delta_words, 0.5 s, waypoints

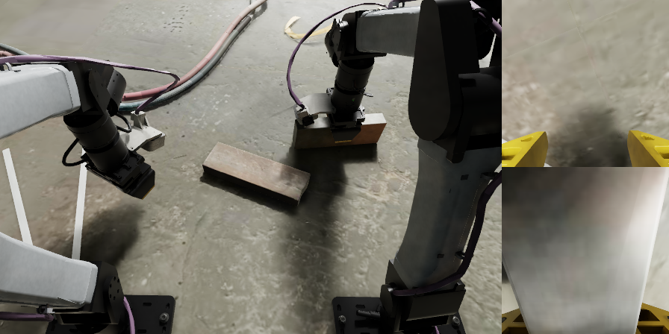R 179 526 455, 2 100 0, -8 0 100, 30. L -244 500 307, 0 100 -1, 86 0 -51, 54. Camera 562, -2 82 57, 100 2 0

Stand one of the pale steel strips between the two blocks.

R left 59 up 22 away 5 tipaway 3 cw 10 tipleft 7 close 30 L left 66 down 11 near 17 ccw 25 close 11
